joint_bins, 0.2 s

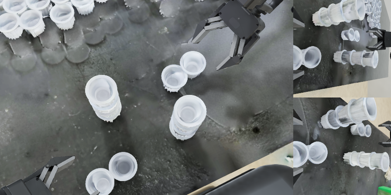R joints -19 -54 24 -95 -16 4 86, 388 -229 101, -17 75 -64, 98 21 0, 72. L joints 22 78 -17 -138 38 10 -23, 261 108 103, 19 -85 -49, -98 -22 0, 73. Camera 162 21 753, 28 -13 -95, -42 -91 0

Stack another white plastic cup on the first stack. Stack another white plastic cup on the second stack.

124 132 130 137 131 123 131 169 135 132 128 129 126 121 132 172
